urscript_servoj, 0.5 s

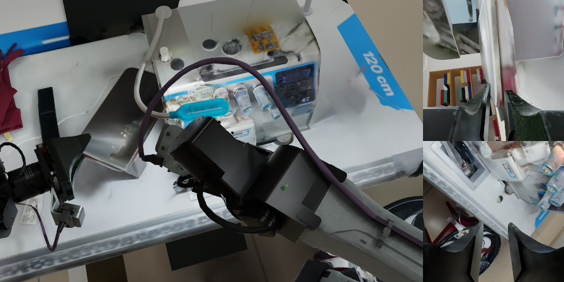R joints 40 57 56 -58 25 -23, 213 -182 201, 63 -3 -78, 64 -54 54, 32. L joints -5 109 38 41 68 117, 382 73 97, 25 -95 -19, -8 18 -98, 15. Camera -28 -64 779, 45 -13 -88, -27 -96 0
servoj([0.7037, 0.9935, 0.9747, -1.0161, 0.4428, -0.4062]) # right
rq_move(161) # right
servoj([-0.0830, 1.9107, 0.6641, 0.7079, 1.1819, 2.0456]) # left
rq_move(211) # left

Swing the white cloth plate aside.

servoj([0.8395, 1.0452, 0.8204, -0.7708, 0.5507, -0.5782]) # right
rq_move(160) # right
servoj([-0.0403, 1.9603, 0.7898, 0.6352, 1.0697, 2.0304]) # left
rq_move(255) # left
